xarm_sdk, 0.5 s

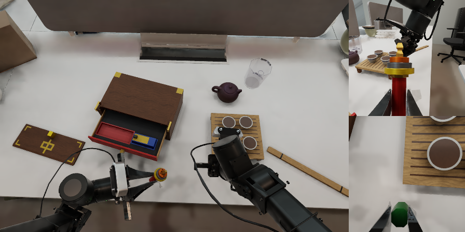R 329 -128 93, 43 11 -90, 4 -99 -10, 20. L 261 58 140, 27 -96 -4, -96 -27 0, 16. Camera 154 -3 750, 44 2 -90, 5 -100 0
right.set_servo_cartesian([329.1, -128.4, 93.5, -173.8, -25.4, -0.3])
right.set_gripper_position(190)
left.set_servo_cartesian([260.8, 57.8, 140.4, 177.4, -87.9, -71.8])
left.set_gripper_position(154)

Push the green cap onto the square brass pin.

right.set_servo_cartesian([299.3, -64.6, 187.1, -159.4, -22.3, 2.1])
right.set_gripper_position(0)
left.set_servo_cartesian([260.7, 57.7, 140.3, 177.4, -87.8, -71.7])
left.set_gripper_position(0)
